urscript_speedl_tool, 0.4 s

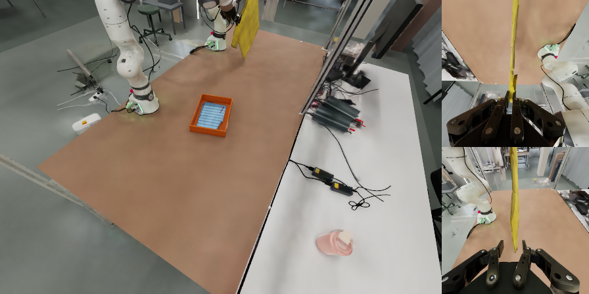R 105 458 1331, 31 72 62, 89 1 -46, 50. L 221 269 1536, 28 79 55, -89 0 46, 11. Camera 877, 4 81 58, 100 -5 0

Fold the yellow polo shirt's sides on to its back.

speedl(in_tool([0.000, 0.000, 0.000, 0.00, 0.00, 0.00]), a=5) # right
rq_move(109) # right
speedl(in_tool([0.000, 0.000, 0.000, 0.00, 0.00, 0.00]), a=5) # left
rq_move(254) # left
